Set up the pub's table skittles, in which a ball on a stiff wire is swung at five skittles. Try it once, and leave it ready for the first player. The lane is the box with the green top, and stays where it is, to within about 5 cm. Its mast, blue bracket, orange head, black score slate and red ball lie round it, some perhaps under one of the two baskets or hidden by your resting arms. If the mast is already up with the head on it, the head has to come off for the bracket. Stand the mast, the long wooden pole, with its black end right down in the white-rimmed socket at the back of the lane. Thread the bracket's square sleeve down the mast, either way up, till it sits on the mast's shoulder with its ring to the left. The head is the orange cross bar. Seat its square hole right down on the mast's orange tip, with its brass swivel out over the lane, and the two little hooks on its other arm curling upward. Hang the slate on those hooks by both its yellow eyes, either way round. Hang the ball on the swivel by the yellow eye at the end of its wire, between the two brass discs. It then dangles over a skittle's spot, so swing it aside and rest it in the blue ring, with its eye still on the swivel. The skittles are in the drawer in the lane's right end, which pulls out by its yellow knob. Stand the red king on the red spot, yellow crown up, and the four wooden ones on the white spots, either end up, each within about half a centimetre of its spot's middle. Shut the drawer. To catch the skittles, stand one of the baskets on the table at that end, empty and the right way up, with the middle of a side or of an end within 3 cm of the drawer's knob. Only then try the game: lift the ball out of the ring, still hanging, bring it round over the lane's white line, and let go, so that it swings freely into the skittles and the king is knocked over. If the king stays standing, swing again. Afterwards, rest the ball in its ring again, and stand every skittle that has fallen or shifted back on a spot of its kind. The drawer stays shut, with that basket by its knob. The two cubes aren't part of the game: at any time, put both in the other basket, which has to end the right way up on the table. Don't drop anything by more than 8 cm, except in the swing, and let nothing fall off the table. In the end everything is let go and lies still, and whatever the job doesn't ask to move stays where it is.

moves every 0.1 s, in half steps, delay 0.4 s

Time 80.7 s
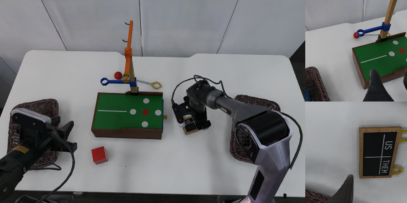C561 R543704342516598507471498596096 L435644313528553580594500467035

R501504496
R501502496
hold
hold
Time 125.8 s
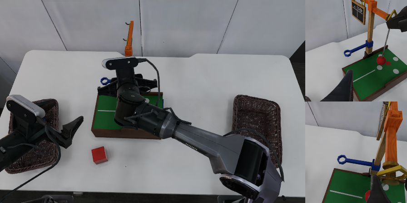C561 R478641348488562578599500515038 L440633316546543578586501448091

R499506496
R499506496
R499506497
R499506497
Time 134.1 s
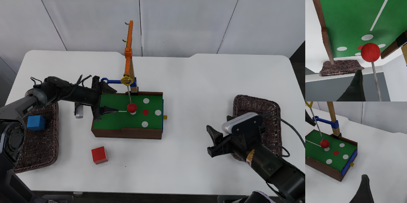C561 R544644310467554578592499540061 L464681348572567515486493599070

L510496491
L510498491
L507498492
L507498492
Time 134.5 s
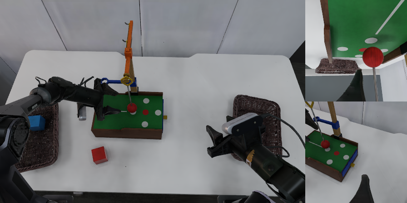C561 R544644310466553578592499540061 L465683348573567513483499599070

L504498493
L502498494
L501498496
hold
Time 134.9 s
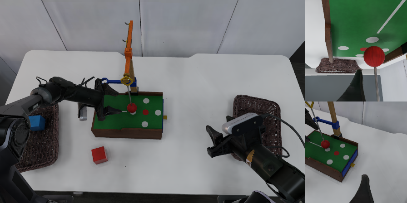C561 R544644310466553578592499540061 L466683348573567513483500599070

hold
hold
L515512499
L529524501
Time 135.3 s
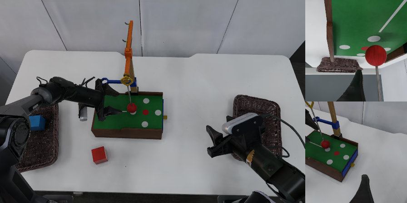C561 R544644310466553578592499540061 L466683348573567512483500599070

L539536505
L537544508
L531542508
L518530508
L515526507
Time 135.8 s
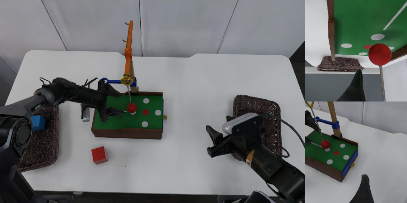C561 R544644310466553578592499540061 L470684347574566511484501599070

L512524508
L514524509
L512522508
L511520510
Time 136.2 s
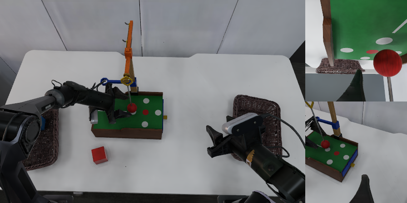C561 R544644310466553578592499540061 L475688347574566511484502599070

L511520512
L511520512
L508516513
L504510512
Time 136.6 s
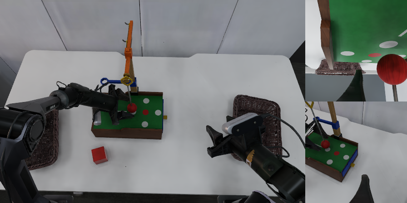C561 R544644310466553578592499540061 L478691347574566511484502599070

L500506513
L498506512
L498506512
L498506512504500501495
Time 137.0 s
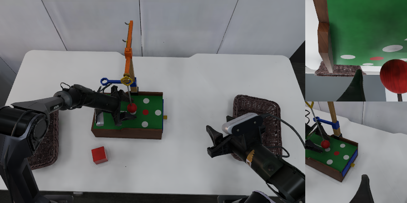C561 R544644310466553578592499540061 L479693347574566511484502599070

L499504508504500501495
L498502506502500501492
L499502504500500500492
L499502502500500500492
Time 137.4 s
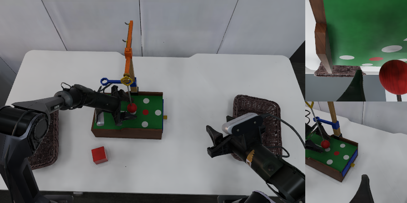C561 R544644310466553578592499540061 L479693348574567511484501599068

L498500499500500500492
L498500499500500500492
L498500499500500500492
L498500499500500500492
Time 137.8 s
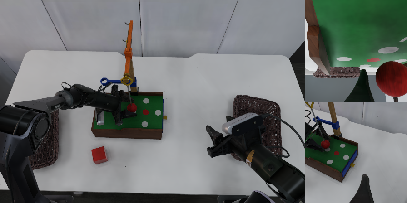C561 R544644310466553578592499540061 L479694348574567512484501599057

L498500499500500500492
L498500499500500500492
L500500500500500500492
L501500498500500500492
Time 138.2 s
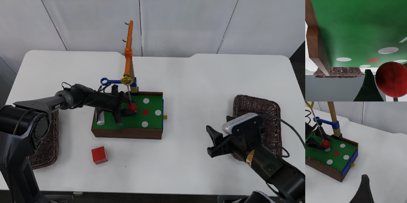C561 R544644310466553578592499540061 L479694348574567512484500599045

L501500498500500500495
L501500498500500500495
L498500499500500500506
hold
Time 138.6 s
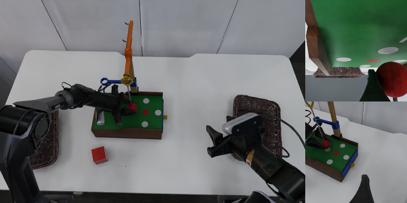C561 R544644310466553578592499540061 L479694348574567512484500599040

hold
hold
hold
hold
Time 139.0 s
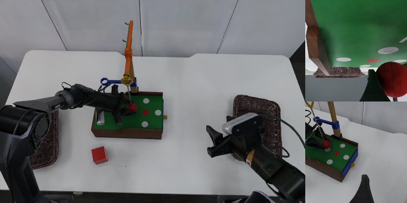C561 R544644310466553578592499540061 L479694348574567512484500599040

L479494506501500511490
L459488514502498520490
L443486519505498529490
L434484526509498535490
L433482530513498536490
L433480530513498536490
L433476530513498536490
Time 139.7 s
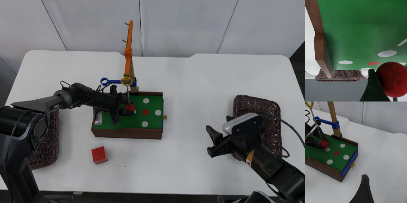C561 R544644310466553578592499540061 L475694348568573511485499599040

L435472531513500536490
L437466529513500536490
L440464528513500536490
L441460524511500535490
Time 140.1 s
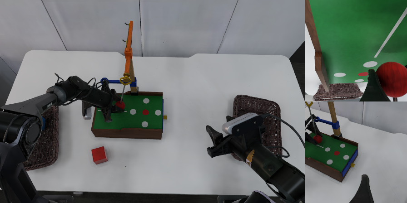C561 R544644310466553578592499540061 L465692351553584514487492599040

L442458522511502535490
L444454521511502535490
L446452522511502535490
L459454533516508533490
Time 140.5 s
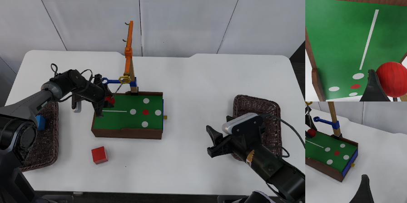C561 R544644310466553578592499540061 L454688355535592519491483598040

L470454545520514528490
L481454557526518524490
L486454561526520522490
L496462560526522515490
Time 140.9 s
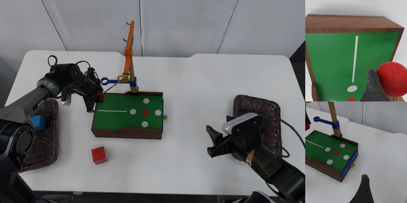C561 R544644310466553578592499540061 L445683357517596522497478598040

L505472559527522509490
L517482556525520500490
L522486554523518495490
L526492547518514489490
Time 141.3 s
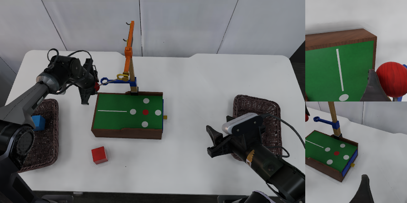C561 R544644310466553578592499540061 L442676365510594532509467594040

L526494541517512487490
L520498528511506487490
L516502516506500487490
L511508506502496488490
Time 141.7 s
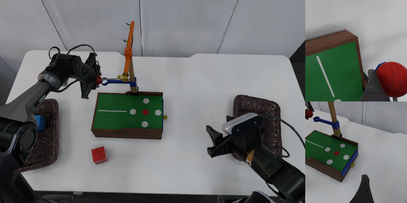C561 R544644310466553578592499540061 L446676371515591539519459589040

L509512503499496489490
L504508506503496492490
L501502509
L499500508
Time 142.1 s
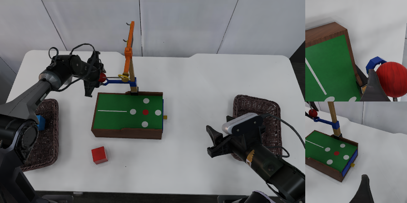C561 R544644310466553578592499540061 L449677373523588541518455588040

L498498506
L498498506502500501519
L498498506502500501519
L499498504502500501512
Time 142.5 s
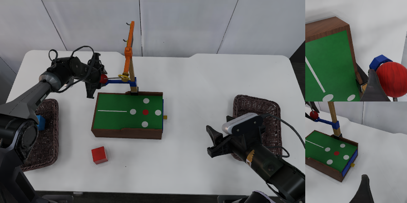C561 R544644310466553578592499540061 L450678373525588541515455588040

L499498504
hold
hold
hold
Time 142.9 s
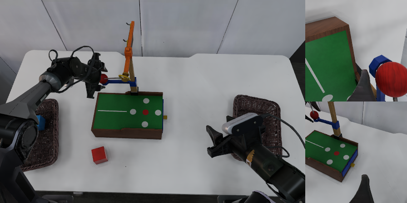C561 R544644310466553578592499540061 L450678373525587542515454588057

hold
hold
hold
L494476492
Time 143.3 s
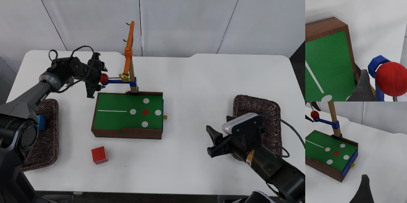C561 R544644310466553578592499540061 L450678373525587542515454587057

L489452483
L484430465499504502500
L483414450499506504500
L490446412499524516515
L499484379499542529515
L502530357493556538511
L506556352490564541500
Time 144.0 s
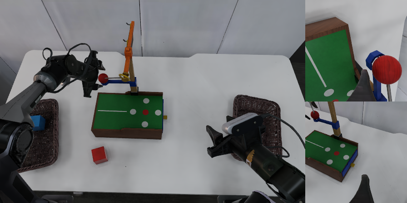C561 R544644310466553578592499540061 L448670370525587542516454587057

L507578361485564537500
L508590372482564534500
L507596380481562532500
L506596384480560529500
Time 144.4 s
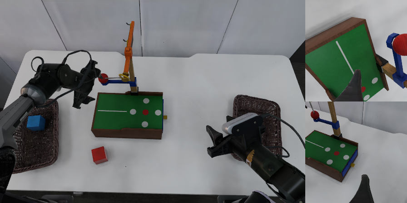C561 R544644310466553578592499540061 L447670350520592534545460580075

L499586392481556525500
L493576396482554523500
L489564408483548520500
L486556417483542518500
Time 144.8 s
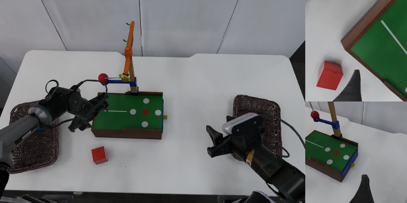C561 R544644310466553578592499540061 L448686329512598517576480562075

L486544434485532514500
L487534445488526511500
L491522463491516508500
L495512477494510504500
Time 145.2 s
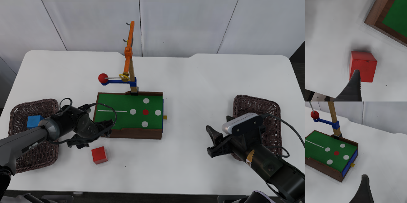C561 R544644310466553578592499540061 L446696313504600505592494540075

L498506487497504503500
L498506489
L498506489
L498506489
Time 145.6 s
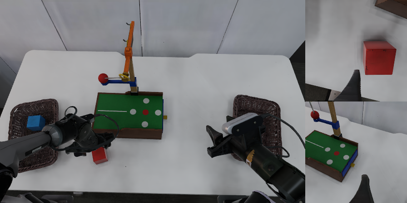C561 R544644310466553578592499540061 L445700308501600501595499530075

L499504491
L497504495
hold
hold
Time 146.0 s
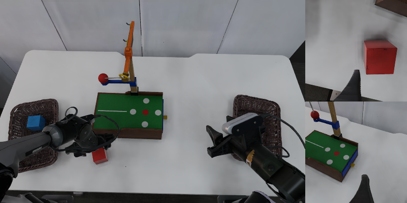C561 R544644310466553578592499540061 L445700307500600500596500529075

hold
hold
hold
L500518500
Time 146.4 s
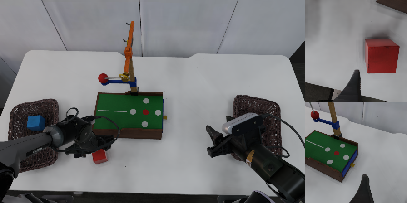C561 R544644310466553578592499540061 L445700307500600499596500529075

L500538500
L502552501
L503552503
L505544504
L503528503
L503522503
L503520503
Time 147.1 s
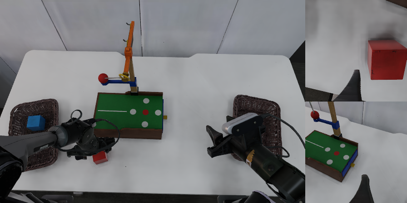C561 R544644310466553578592499540061 L444708306499600498596501529075

L503520503
L501518503
L501518503
L501516503
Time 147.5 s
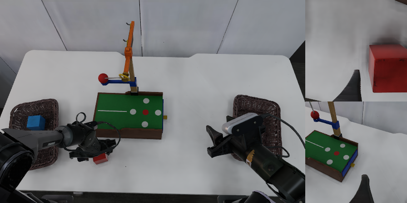C561 R544644310466553578592499540061 L444712306499600499596501529075

L501516503
L501514503
L502508501
hold
